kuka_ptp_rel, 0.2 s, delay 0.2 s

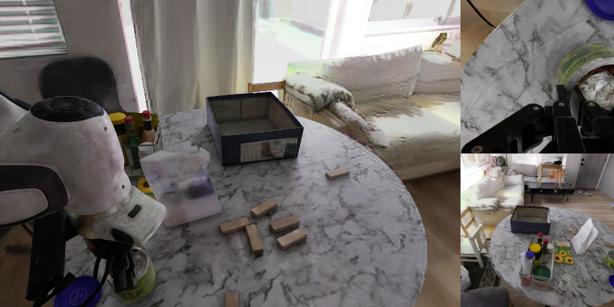R joints -11 2 -16 -152 4 156 -1, 377 -199 87, 1 0 -100, 51 86 0, 9. Camera 242 -517 571, 67 48 -57, 59 -81 1

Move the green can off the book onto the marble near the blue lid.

PTP_REL {A1 -0.51, A2 1.32, A3 0.09, A4 0.75, A5 0.95, A6 0.50, A7 -1.24}
GRIP(0.4)
